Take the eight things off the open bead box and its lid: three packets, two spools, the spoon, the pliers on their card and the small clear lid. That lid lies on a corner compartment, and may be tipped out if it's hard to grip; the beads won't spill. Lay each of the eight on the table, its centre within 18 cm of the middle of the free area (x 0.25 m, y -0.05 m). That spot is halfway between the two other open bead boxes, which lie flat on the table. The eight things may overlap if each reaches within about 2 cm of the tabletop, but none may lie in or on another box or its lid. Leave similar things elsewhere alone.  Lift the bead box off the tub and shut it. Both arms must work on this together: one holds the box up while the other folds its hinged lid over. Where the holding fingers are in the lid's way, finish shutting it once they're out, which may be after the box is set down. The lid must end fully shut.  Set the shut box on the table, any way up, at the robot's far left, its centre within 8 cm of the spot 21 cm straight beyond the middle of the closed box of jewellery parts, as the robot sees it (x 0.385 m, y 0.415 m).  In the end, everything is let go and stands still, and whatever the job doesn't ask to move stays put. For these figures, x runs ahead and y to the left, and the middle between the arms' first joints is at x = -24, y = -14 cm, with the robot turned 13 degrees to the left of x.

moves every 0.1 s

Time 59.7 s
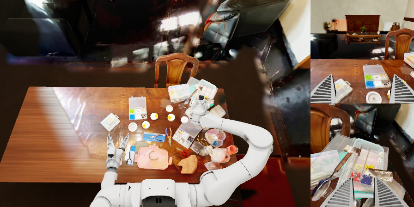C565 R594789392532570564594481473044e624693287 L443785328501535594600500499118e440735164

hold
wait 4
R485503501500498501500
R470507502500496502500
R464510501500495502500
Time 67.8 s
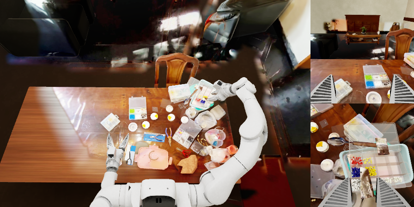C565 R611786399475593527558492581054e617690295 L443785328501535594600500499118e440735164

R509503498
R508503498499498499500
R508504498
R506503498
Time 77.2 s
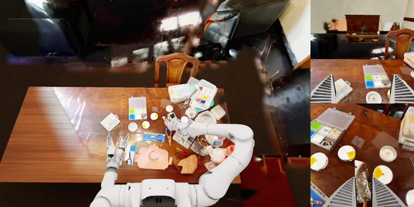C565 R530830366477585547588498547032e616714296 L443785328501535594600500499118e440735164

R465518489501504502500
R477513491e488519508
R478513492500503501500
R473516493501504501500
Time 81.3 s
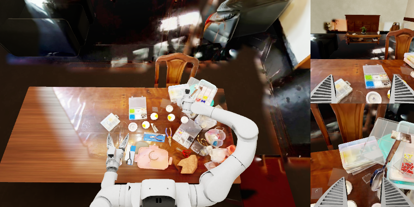C565 R560798399508585553599501484075e613698300 L443785328501535594600500499118e440735164

R521490520500505501500e496489502
R527488524500507501500e494487504
R516490516501504500500
R516495516500504500500
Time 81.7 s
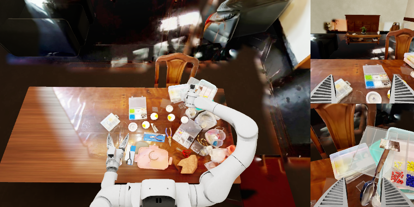C565 R569794406511585552597502477075e612695301 L443785328501535594600500499118e440735164

R523499519499505500500
R528499522500506500500
R515500513500504501500
R514501513500504501500e492497506
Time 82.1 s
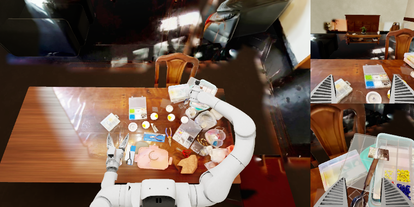C565 R578794413515585551595502469075e610696303 L443785328501535594600500499118e440735164

R520501519499505501500e489499509
R525497523500506500500
R515500514500504500500
R510502510500503500500
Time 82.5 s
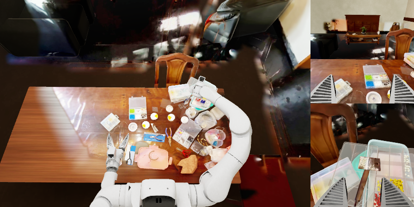C565 R587794419519585550593501463075e607696305 L443785328501535594600500499118e440735164

R509501511500503501500
R509501510
R507502508499502501500
R505502507
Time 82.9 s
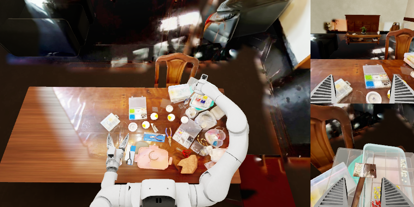C565 R592794423520585549591501459075e605698307 L443785328501535594600500499118e440735164

R503501506500501501500
R502501504
R501501504500501501500
R500501504
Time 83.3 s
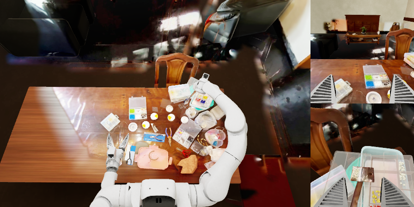C565 R595793425521585548591502458075e604699308 L443785328501535594600500499118e440735164

R500502503499501500500
R500502503
R499501502
R498501501
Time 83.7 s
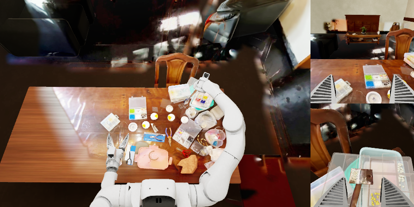C565 R596794426522585548590501457075e602700309 L443785328501535594600500499118e440735164

R497501501
R496501500
R496501500
R496501500
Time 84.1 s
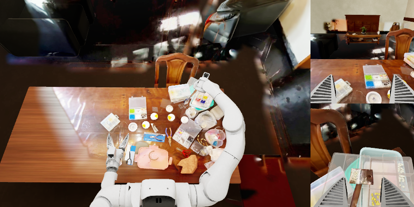C565 R596794426522585548590501457075e602700309 L443785328501535594600500499118e440735164

R497501500
R498501500
hold
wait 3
R501507504500501501500
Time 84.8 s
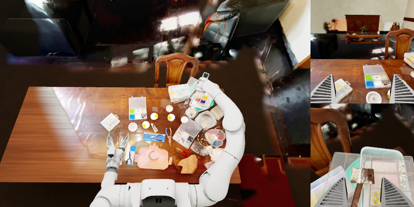C565 R595794426521585548590502457075e601701309 L443785328501535594600500499118e440735164

R503515508
R504520509498501501500
R503520508
R501517505
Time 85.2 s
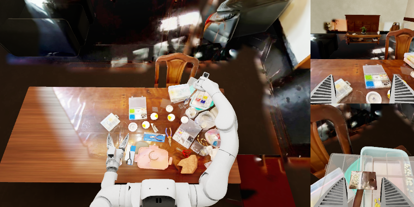C565 R596801430520586546590503456075e596707312 L443785328501535594600500499118e440735164

R501514502e492518503
R501509501e495515501
R507511496
R506508498
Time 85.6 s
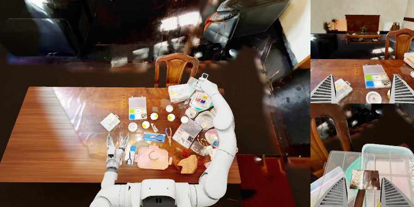C565 R596804431520586546590503456075e594711313 L443785328501535594600500499118e440735164

R504505500
R502504501
R502504501
R502503500
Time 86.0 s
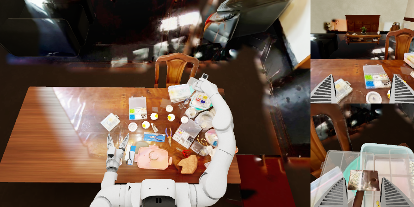C565 R596806431520587546590503456075e594713313 L443785328501535594600500499118e440735164

R501502500
hold
R502500501
R502500501
